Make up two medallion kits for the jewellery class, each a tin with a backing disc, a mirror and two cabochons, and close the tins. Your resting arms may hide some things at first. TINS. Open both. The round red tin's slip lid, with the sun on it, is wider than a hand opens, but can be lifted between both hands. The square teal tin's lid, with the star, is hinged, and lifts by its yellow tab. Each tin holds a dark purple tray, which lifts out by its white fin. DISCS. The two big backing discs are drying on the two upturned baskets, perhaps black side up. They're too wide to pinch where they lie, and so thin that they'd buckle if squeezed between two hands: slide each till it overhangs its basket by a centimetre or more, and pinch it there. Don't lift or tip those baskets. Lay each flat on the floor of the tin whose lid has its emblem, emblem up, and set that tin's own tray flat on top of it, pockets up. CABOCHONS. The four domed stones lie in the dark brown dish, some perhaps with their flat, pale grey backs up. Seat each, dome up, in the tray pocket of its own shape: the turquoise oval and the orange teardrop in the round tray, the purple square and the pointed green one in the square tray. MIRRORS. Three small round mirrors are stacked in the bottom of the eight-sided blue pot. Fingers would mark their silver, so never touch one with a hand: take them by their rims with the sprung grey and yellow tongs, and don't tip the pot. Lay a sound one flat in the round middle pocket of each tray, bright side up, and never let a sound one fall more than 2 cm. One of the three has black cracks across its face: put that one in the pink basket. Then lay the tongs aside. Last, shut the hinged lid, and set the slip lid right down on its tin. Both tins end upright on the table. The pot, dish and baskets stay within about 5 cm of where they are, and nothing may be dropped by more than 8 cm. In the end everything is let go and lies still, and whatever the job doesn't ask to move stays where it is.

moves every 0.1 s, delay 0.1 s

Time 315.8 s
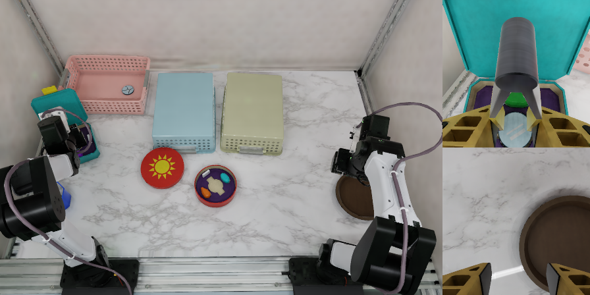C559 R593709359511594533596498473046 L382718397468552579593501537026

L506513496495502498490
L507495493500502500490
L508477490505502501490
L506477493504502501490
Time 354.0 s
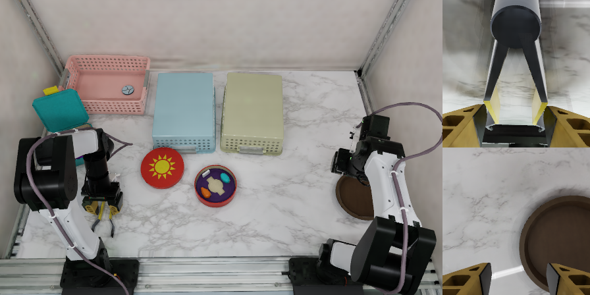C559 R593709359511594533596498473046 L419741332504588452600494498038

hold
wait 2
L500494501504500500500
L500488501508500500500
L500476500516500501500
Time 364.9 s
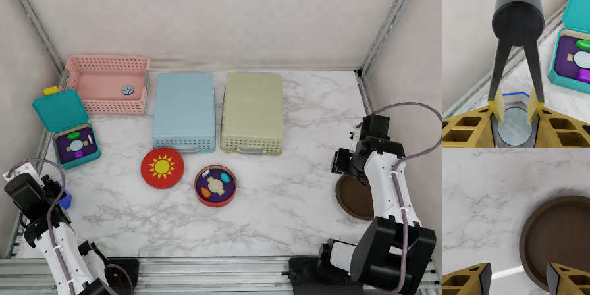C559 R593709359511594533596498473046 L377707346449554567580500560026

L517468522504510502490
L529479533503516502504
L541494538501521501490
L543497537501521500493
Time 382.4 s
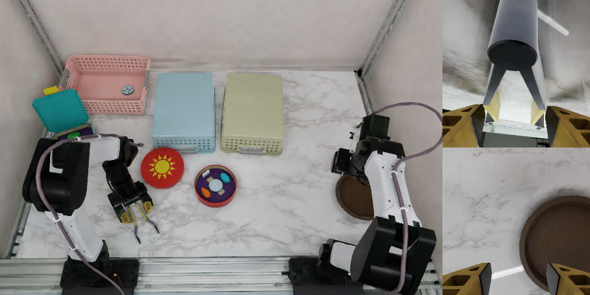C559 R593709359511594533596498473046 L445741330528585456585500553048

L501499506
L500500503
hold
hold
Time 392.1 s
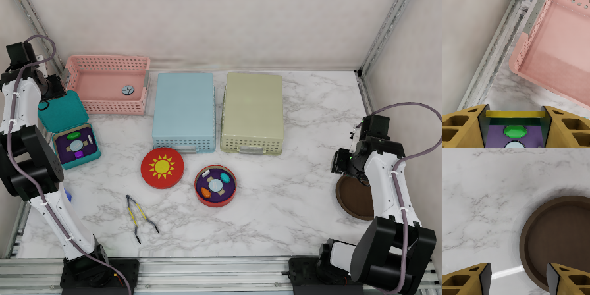C559 R593709359511594533596498473046 L373700418481580557594498535040

L515491469498500499500
L515492469
L516494468498500500500
L516495468
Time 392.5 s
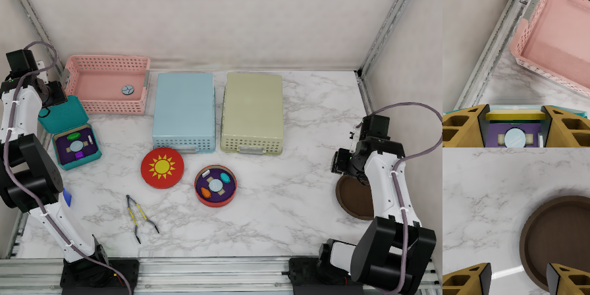C559 R593709359511594533596498473046 L376699411481579558594498535040

L516496468499499500500
L515498468
L514500468
L514501469499499500500
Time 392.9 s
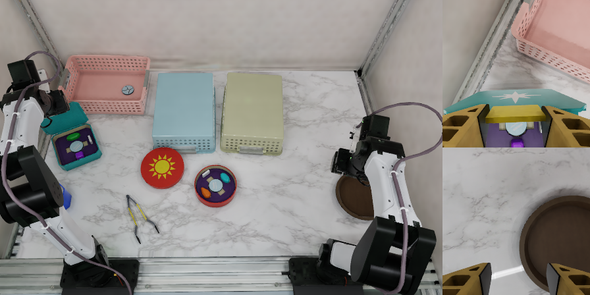C559 R593709359511594533596498473046 L379699403480579559594498535040

L514503469
L515505468500499500500
L514507470
L513507472
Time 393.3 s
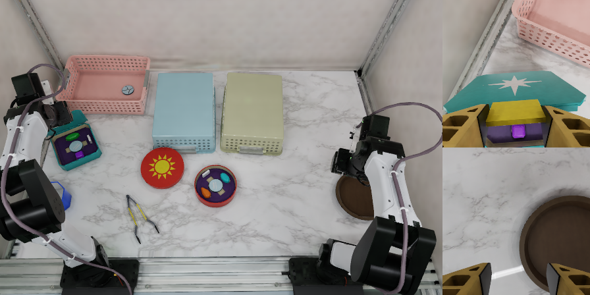C559 R593709359511594533596498473046 L382701396480578559594499534041

L512508475501498500500
L512508476
L511510476501498500500
L510510478502498500500
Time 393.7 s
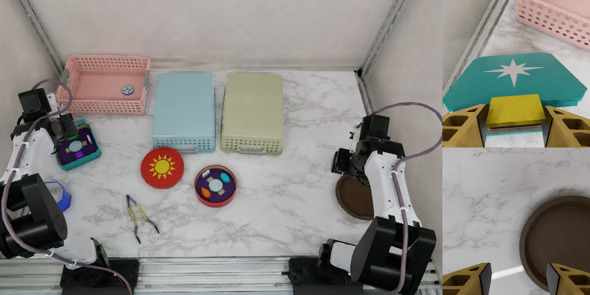C559 R593709359511594533596498473046 L386706389479577560594499534041

L509511480503498500500
L509512481503498500500
L508511484503498500500
L506509488504498501500
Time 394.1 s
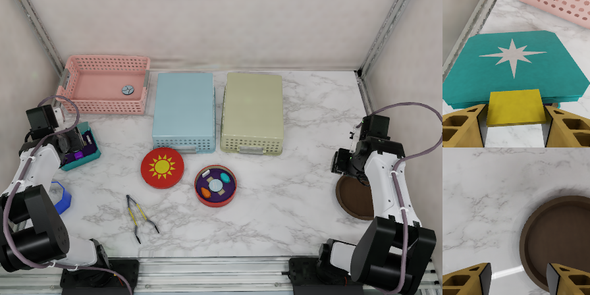C559 R593709359511594533596498473046 L389713382479577560594499534041

L505506492506498502500
L504504494507499502500
L502501497508499503500
L501499499508499503500
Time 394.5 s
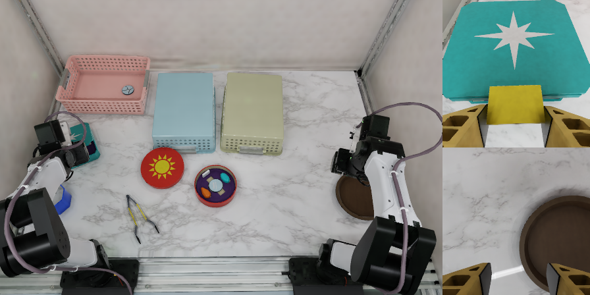C559 R593709359511594533596498473046 L391721377479578559594499534040

L502500500507499502500
L502501500507499502500
L502502500506499502500
L502504500505499501500
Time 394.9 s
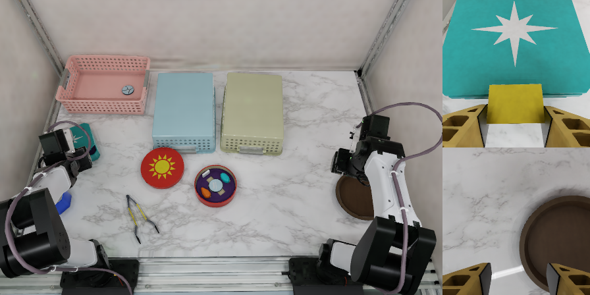C559 R593709359511594533596498473046 L391726375478575562594499535040

L501505500504499501500
L502507500
L502507500
L502507501
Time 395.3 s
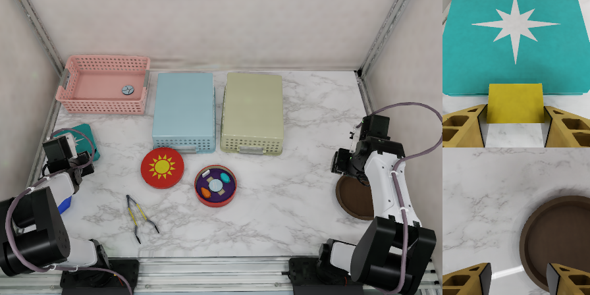C559 R593709359511594533596498473046 L392729374477574564594499535040

L501504502
L501504502
L502503501
L502503501500500500500
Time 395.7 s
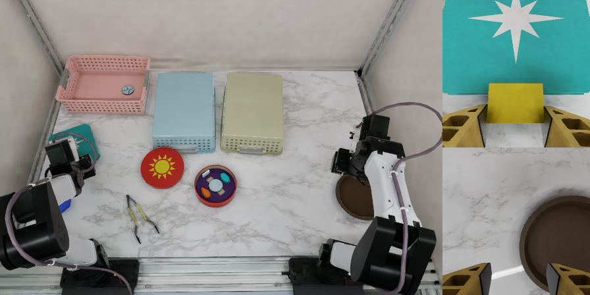C559 R593709359511594533596498473046 L392733373477573564594499535040

L502501501
L502499501
L502497501
L502497502
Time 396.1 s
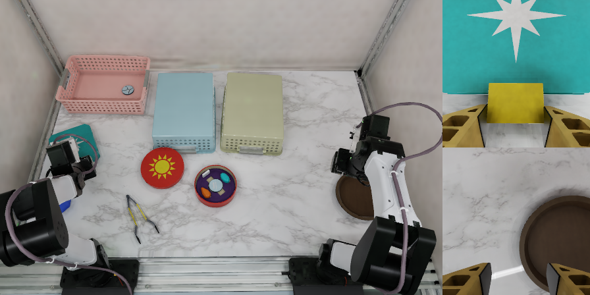C559 R593709359511594533596498473046 L392734373477574563594499535040

L502497502
L502497501
L501497502
L501497501
L501497501
L501497501
L501497501
L501497501
L501497501
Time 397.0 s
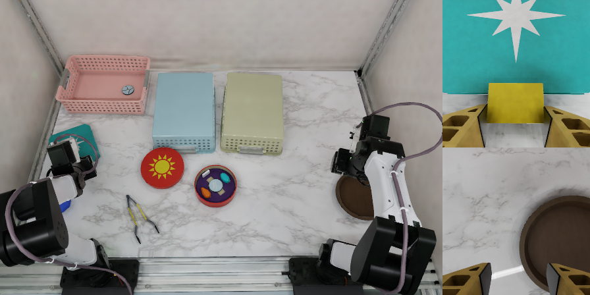C559 R593709359511594533596498473046 L392734373476574563593499536040

L501497501
L500497501
L500497501
L500497502
L500497502
L499497502
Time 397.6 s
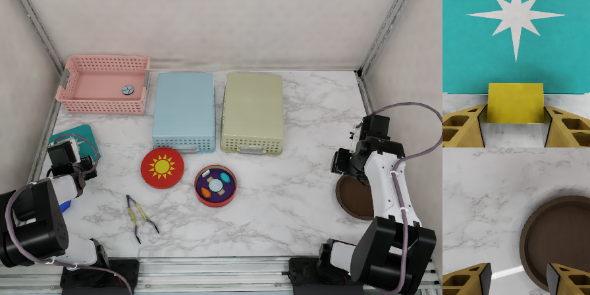C559 R593709359511594533596498473046 L392734373477574563593499536040

L499498502
L499498502
L499498502
L499498502
L499498502
L499498502
R486499514502489501500 L499498502501500500518
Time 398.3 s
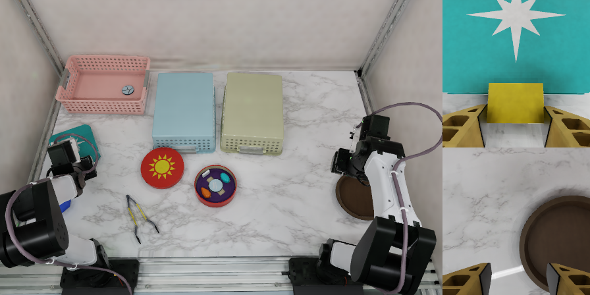C559 R593709359511594533596498473046 L392734373477574563593499536040

R472497529504479502500 L499498502501500500518
R460497539505472502491 L499498502501500500510
R455493546507470503492
R452491545509470503491 L504496489497500498500
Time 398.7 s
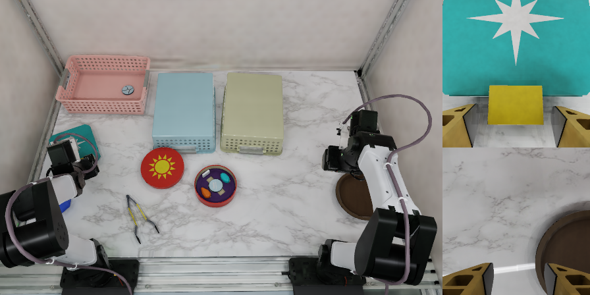C559 R584710364504594534600500490040 L392734373477574563593499536057

R450492543509470503495 L508493478493500497500
R446494539509469504493 L511486475493502498500
R444495537509469504500 L513484476492504499500
R440495534509469504493 L520494482487518501495
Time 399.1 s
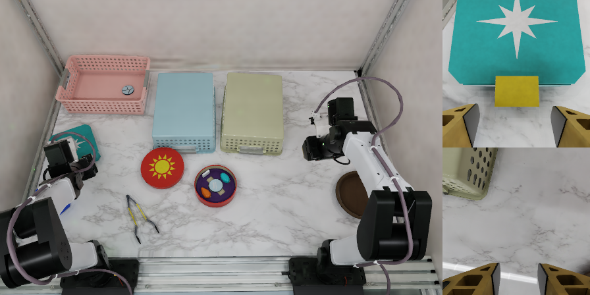C559 R569710374490592537598502520031 L393727370477574563594499535057

R438495532509469504495 L527503488482532503495
R435495528509469505493 L531510492480539504490
R434496524509469506500 L532513492480541503493
R431497519509469506494 L532516492481541502490
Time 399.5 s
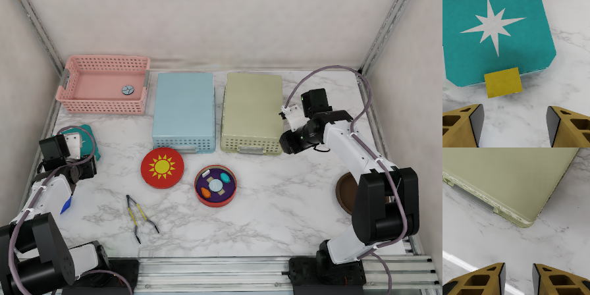C559 R550710381476590536587503549022 L399722369488579560599507511048

R429498516509469506500 L532517492482541500494
R427499512510469507493 L533515492484541499491
R427499509510469507495 L533514492486541498493
R426500504509469508500 L533513492488541497490
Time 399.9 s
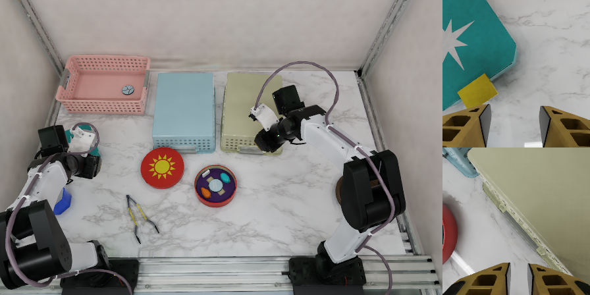C559 R529712382463587531569503573014 L406723370505586551596510473037

R425500501509469508500 L533513491488541496493
R424501495509469508500 L534513491490540495491
R424502491509469509500 L535512490491540493494
R424503485508469509500 L535512489492539492490
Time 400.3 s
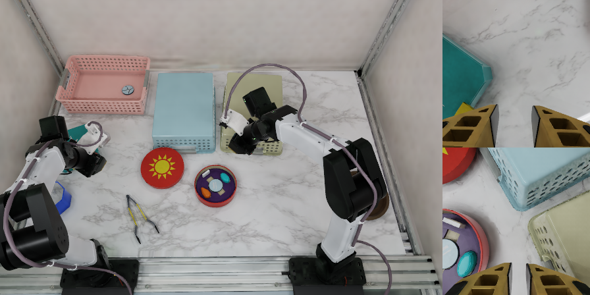C559 R508714379451584523544501590013 L413723371521589541580509440025

R424503482508469510500 L534512489493539491493
R428505481508471510500 L535511488495538489491
R432507480509473511500 L535511487495537488494
R452517488506482509500 L536510486497536486500
